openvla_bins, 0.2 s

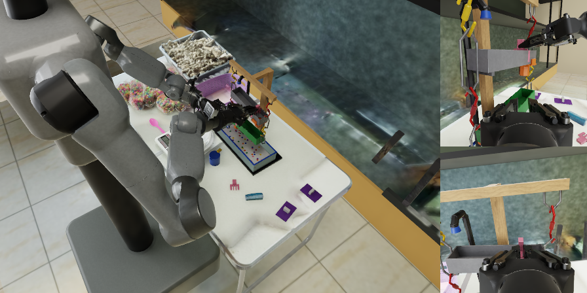R 133 -139 1138, 79 -26 56, 56 69 -46, 8. L 61 -107 1238, 87 46 -15, -46 69 -56, 21. Camera 1059, 0 -63 -77

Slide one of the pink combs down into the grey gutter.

127 128 128 128 128 128 0 128 128 128 128 128 128 57
